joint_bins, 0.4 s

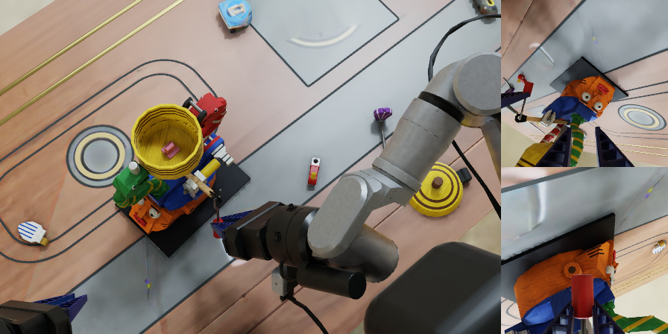R joints -104 -48 89 -130 -42 69 -139, 403 35 109, 57 32 -75, 0 92 39, 17. L joints -66 82 -43 -69 130 89 -57, 427 278 185, 4 -62 -78, 68 59 -44, 22. Camera 142 183 1201, 26 -21 -94, -63 -78 0

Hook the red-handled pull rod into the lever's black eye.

101 140 155 129 126 131 120 0 128 128 128 128 128 128 128 51
